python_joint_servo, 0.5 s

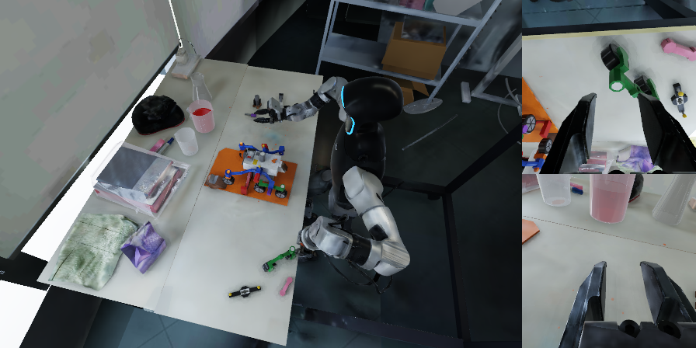R joints -33 -75 76 10 74 -38 -13, 357 -280 56, 98 6 -21, 10 -98 17, 29. L joints 56 83 74 -28 39 -83 -43, 130 272 114, 25 -3 -97, 12 99 0, 34. Camera 200 532 902, 9 -53 -85, -99 -16 0
right.servo_j([-0.570, -1.305, 1.327, 0.177, 1.285, -0.665, -0.235])
right.gripper.move(0.029)
left.servo_j([0.977, 1.440, 1.295, -0.481, 0.681, -1.454, -0.749])
left.gripper.move(0.034)

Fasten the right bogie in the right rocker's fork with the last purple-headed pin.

right.servo_j([-0.442, -1.344, 1.222, 0.072, 1.578, -0.559, -0.291])
right.gripper.move(0.030)
left.gripper.move(0.035)
